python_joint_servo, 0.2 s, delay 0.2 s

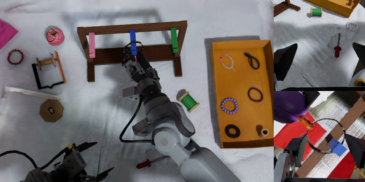R joints -45 76 -18 90 -108 -8 -26, 600 79 227, 89 39 -24, -8 64 76, 61. L joints 104 -39 -29 -120 -26 3 27, 299 142 175, 52 -71 -48, -78 -62 7, 88. Camera 146 40 1229, 32 2 -95, 7 -100 0
right.servo_j([-0.786, 1.327, -0.311, 1.570, -1.887, -0.144, -0.457])
right.gripper.move(0.061)
left.servo_j([1.817, -0.684, -0.509, -2.089, -0.452, 0.060, 0.464])
left.gripper.move(0.088)

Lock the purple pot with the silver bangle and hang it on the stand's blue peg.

right.servo_j([-0.774, 1.313, -0.331, 1.567, -1.873, -0.162, -0.458])
right.gripper.move(0.077)
left.gripper.move(0.089)
